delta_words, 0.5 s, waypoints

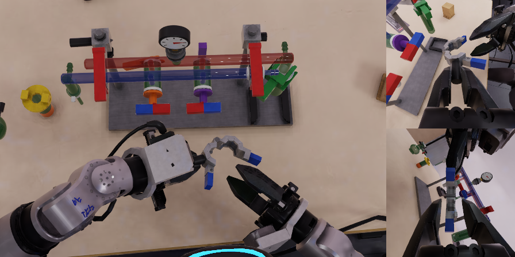R 68 774 152, -78 -6 62, 30 -91 29, 34. L -2 755 170, 72 62 31, 32 10 -94, 15. Camera 927, 0 96 28, 100 0 0

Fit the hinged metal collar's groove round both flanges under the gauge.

R right 9 near 8 tipaway 0 open 1 L away 1 close 15
